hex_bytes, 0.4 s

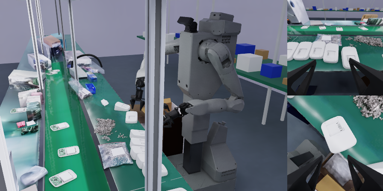R -58 812 1910, -17 92 -36, -91 0 42, 69. L 94 744 1503, -87 36 -33, -36 1 93, 89. Camera 883, 0 34 94, 100 0 0

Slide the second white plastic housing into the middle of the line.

7C985D88E8098028013A6800800800800800800021
